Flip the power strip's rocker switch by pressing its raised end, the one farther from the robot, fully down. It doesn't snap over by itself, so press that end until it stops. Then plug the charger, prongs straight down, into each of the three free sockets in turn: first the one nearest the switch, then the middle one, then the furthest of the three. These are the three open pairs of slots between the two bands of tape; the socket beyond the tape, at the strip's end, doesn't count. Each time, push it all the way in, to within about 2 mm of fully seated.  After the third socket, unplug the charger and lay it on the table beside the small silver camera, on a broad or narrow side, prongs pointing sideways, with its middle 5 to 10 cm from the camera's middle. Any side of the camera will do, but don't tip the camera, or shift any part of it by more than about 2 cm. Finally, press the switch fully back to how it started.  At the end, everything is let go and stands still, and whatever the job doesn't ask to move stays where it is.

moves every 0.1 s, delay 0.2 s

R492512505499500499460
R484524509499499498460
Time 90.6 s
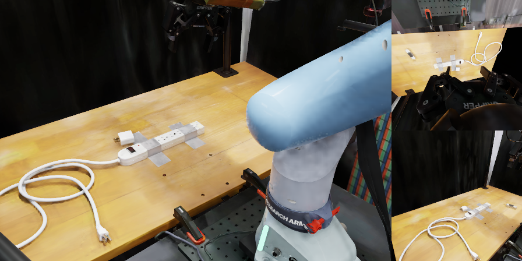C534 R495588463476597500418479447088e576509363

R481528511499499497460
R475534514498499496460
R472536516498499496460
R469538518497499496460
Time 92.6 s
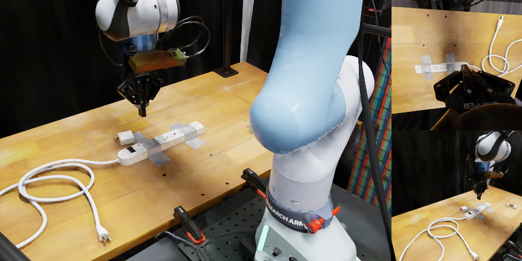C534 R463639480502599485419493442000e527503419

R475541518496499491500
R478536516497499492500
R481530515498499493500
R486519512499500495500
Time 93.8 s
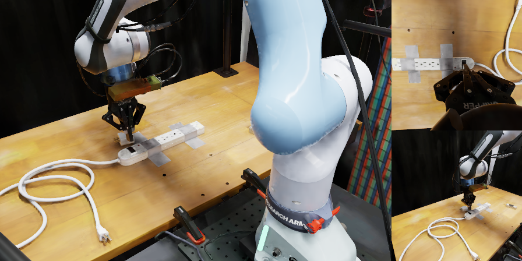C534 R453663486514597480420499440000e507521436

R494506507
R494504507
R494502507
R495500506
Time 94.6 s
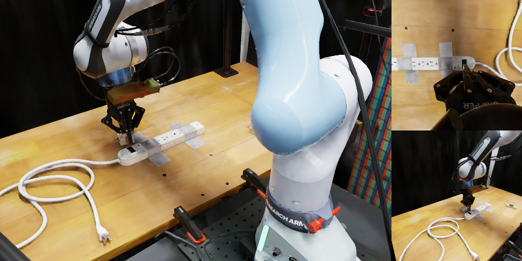C534 R452666487515597479420499440000e506523437

R497500503
R497500503
R497500503
R498500503
R498500504
R498500503
R498500503
R498500503
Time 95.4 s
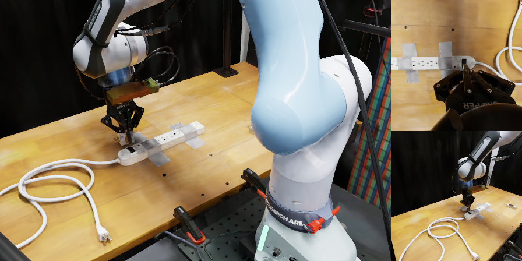C534 R452666487515597480420500440000e506523437

R499500502
R499500502
R499500502
R499500502
R499500502
R499500502
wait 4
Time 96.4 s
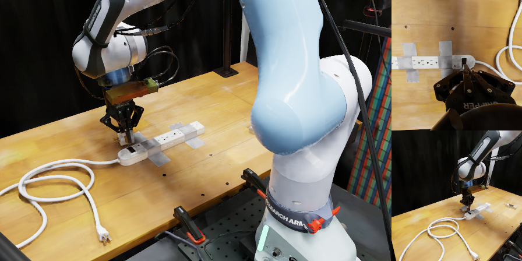C534 R451666488515597481420500440000e506523437

hold
R500502500
R500504500
R500506500
R500507499
R500508499
R500508499
R499508500
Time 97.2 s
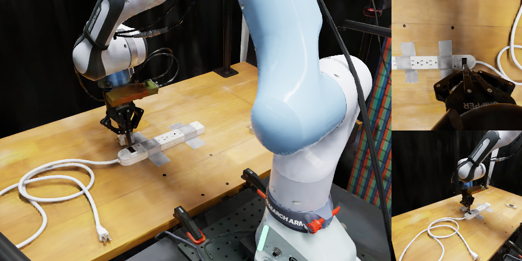C534 R451667488515597481420500440000e505524438

R499508500
R499509501
R500510500
R500511500
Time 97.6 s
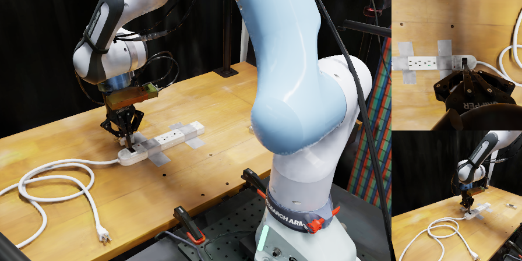C534 R451669488515597481420500440000e504525438

R501513499
R501516499
R502518498
R502518498
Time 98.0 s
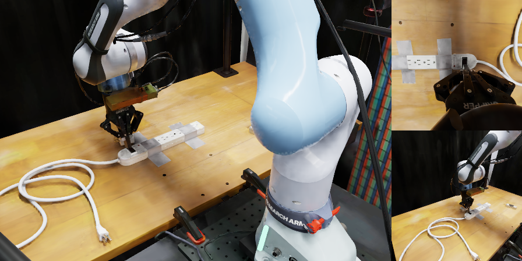C534 R451670488514597481420500440000e504525439

R503518497
R503518497
R504518496
R504518496
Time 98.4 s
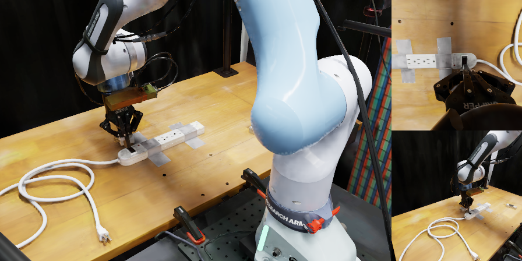C534 R450670489514597481420500440000e504525439

R504518496
R504518496
R504518496
R504507496
R504496496
R504487497497504500500
R504477498495508500500
R505471500492516501540
R505466502490521503540
R506467504488525503540
R506470504488526504540
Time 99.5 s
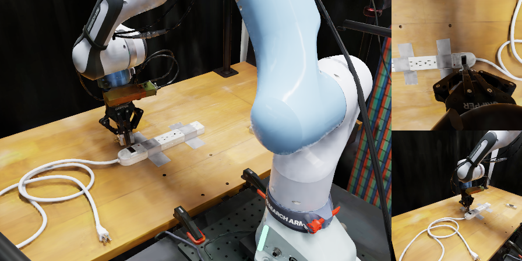C534 R450667490513597478415499447009e505525439

R505474504487526504540
R503477504487526504540
R502479504487526504532
R501481505487526504523
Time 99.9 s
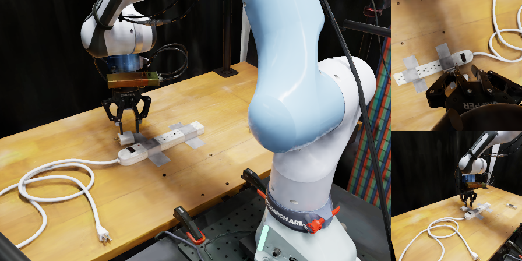C534 R452661493503594467405493471047e509524442

R500483505487527504513
R500485506487527504500
R500488507487526504500
R499489508487526504500
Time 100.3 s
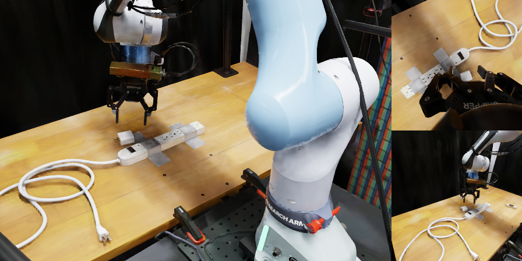C534 R453657496490591459401488498075e513524444

R498492509487526505500
R498493510487526505500
R498494510487526505500
R498495511487526505500
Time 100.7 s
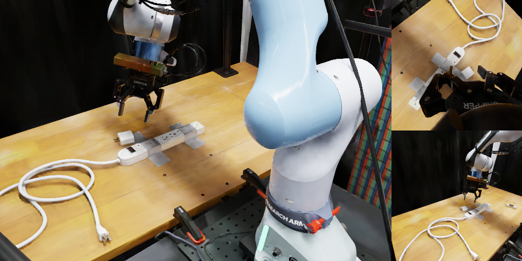C534 R453655500476586455404487526075e516524447

R497496511487527505500
R496497510487527505500
R496499510488527505500
R496501510488526505500
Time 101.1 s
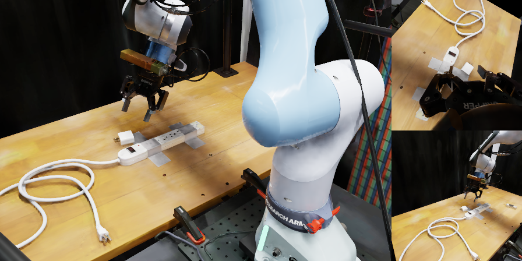C534 R454656504462581455415488551075e518525450

R497503509489527505500
R497506509489527505500
R497509507489527505500
R496511506490527504500
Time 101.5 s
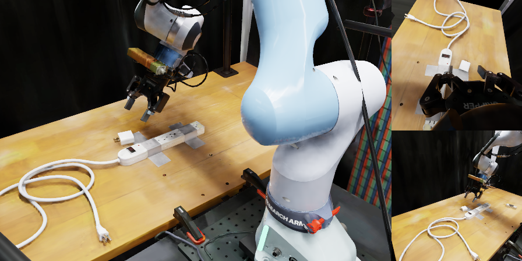C534 R453657508448574458431492572075e520527453

R496507503492520504500
R495506499495514503500
R494505498496510503500
R494504498497508503500
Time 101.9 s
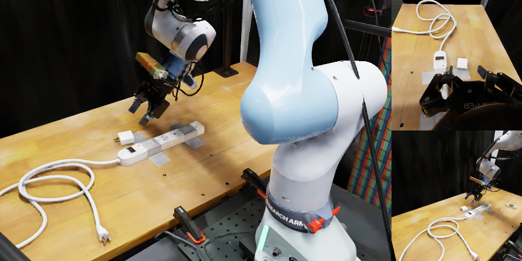C534 R452662510438570465449498586075e521529455

R494504498498507503500
R495504499498507503500
R495504499498507503500
R496503499498506503500
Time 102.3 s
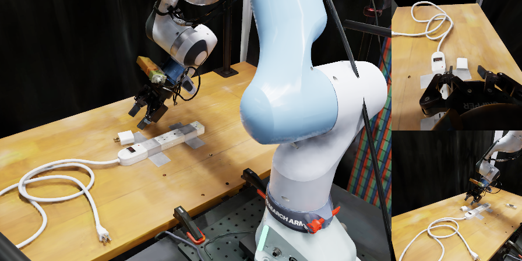C534 R451664510435569467455500589075e521531456

R497501499499505502500
R497498499499504502500
R497496500500503502500
R497494500500503503500
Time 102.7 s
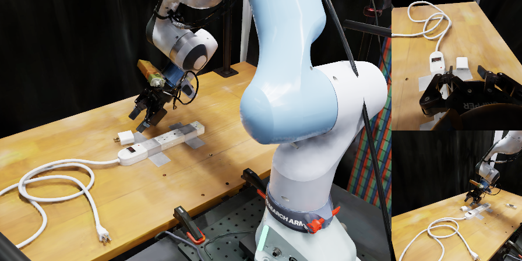C534 R451667510434568468457501590075e520532457

R497494500500503503500
R497494499499503503500
R497494499499503503500
R497494499500503503500
R497494499500503503500
R498494499500502503500
R498495499500502503500
R498495499500502502500
R498495499500502502500
R498495499500502502500
R498495499500502502500
R498495499500502503500
R498495499499502502500
R500495498
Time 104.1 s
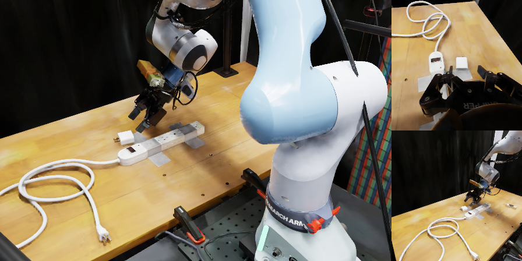C534 R450667510434568469458501591075e520532457

R500496498
R500496498
R500496497
R500496498
R500496498
R500496498
R500496498
R495505494
R491513490
R491515490
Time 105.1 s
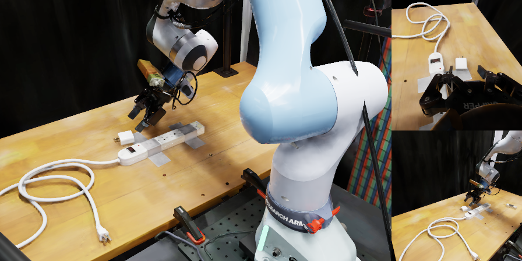C534 R450667511433568469459501591075e521532457

R490519491501499501491
R490518494502499501491
R491516496502499501494
R491514498
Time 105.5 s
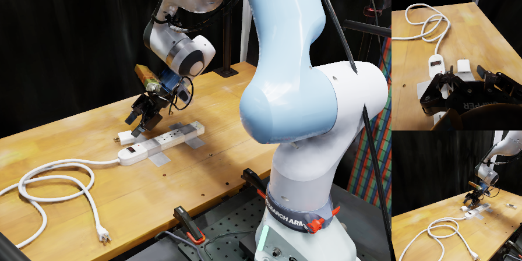C534 R447670507432567469460503592069e520534458

R491513499
R491512501503498501500
R491511502503498501500
R491511503503498501500
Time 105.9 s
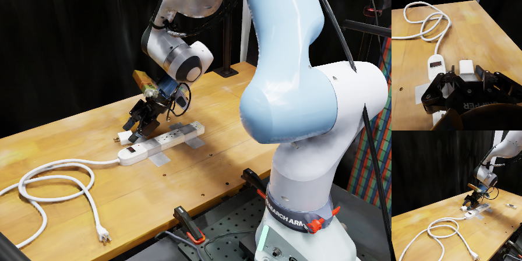C534 R446673505432567469460503592066e519536459

R491510503
R491510503
R493508504
R494507504
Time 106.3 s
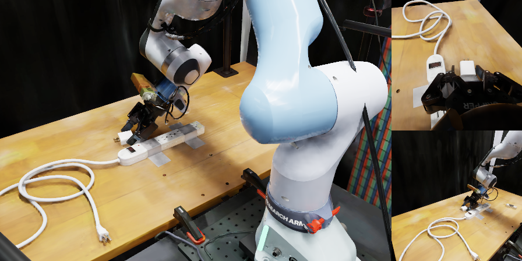C534 R445675504432567469460503592066e518537459

R495505505
R495505505
R495504505
R495504505
R496505504
R496505504
R496505504
R496505504
R496504504
R496504504
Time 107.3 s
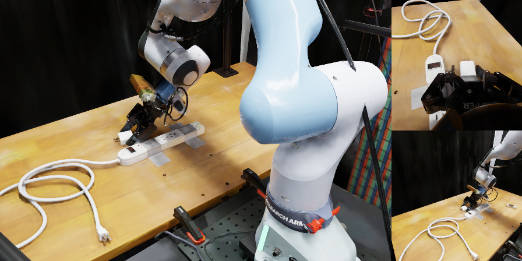C534 R444676504432567469460502592066e518537459

R497503503
R499502503
R499502502
R500502502
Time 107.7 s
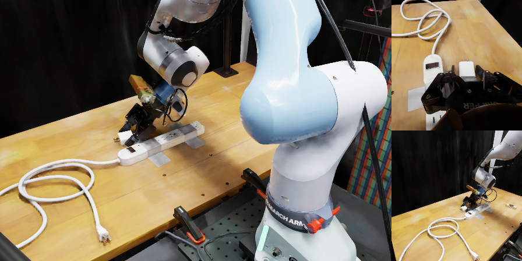C534 R443676505432567469459501591066e517538460

R500502502
R500501501
hold
hold
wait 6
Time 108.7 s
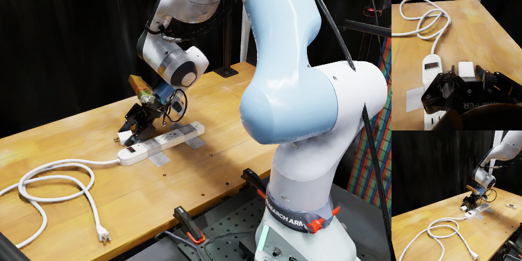C534 R443676505432567469459500591066e517538460

hold
hold
hold
R500500500499500500460
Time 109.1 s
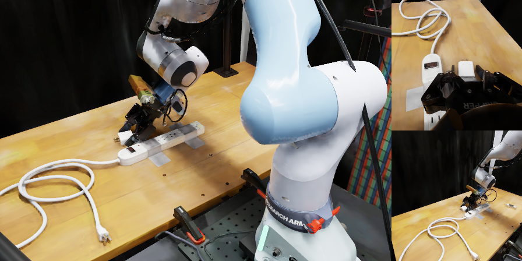C534 R443677505432567469459500591066e517539460

R500500500499500500460
R500500500499500500460
R500500500499500500460
R500500499499500500460
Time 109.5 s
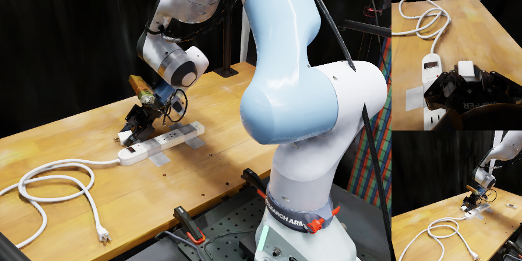C534 R443677506432567469459500591048e517539460

R500500499499500500460
R500500499499500500460
hold
hold
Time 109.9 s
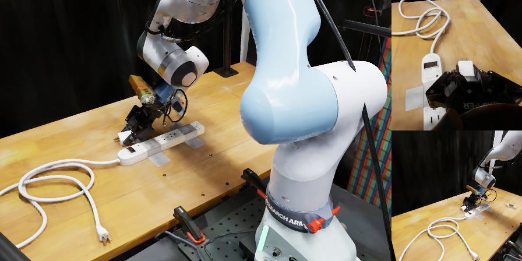C534 R443677506432567469459500591043e517538459

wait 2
R500491499
R500483499
R501469499
R502455498
R507438497503499493490
R513427493506498486490
R518425488510497480490
R520427485512498477490
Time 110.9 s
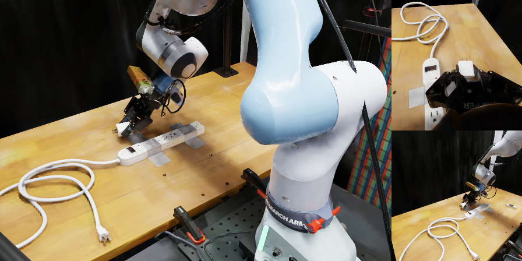C534 R442668508433568470459499591043e517533456

R524438483514498475490
R527448483514498475490
R530459484515498475490
R532465486515499476490
